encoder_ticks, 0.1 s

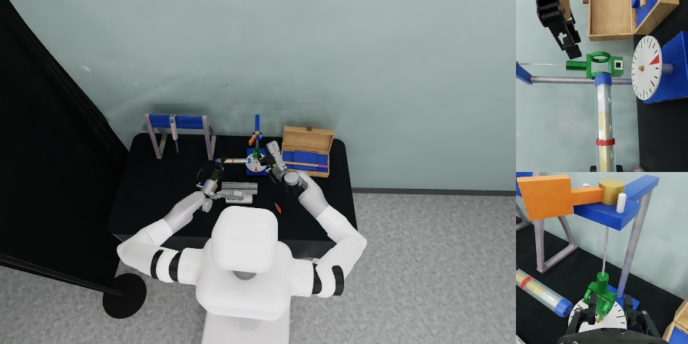R joints 43 33 -55 -92 53 24 -13, 590 -14 198, 78 53 -34, 57 -82 4, 34. L joints -21 46 50 -96 36 23 9, 555 170 151, 95 -27 -11, -13 -3 -99, 24. Camera -157 -39 1333, 49 3 -87, 8 -100 1
2533,2420,1417,997,2647,2319,1900,34,1812,2566,2617,950,2461,2310,2156,24

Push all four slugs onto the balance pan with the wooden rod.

2563,2533,1404,967,2602,2352,2007,34,1841,2573,2606,895,2400,2304,2124,5
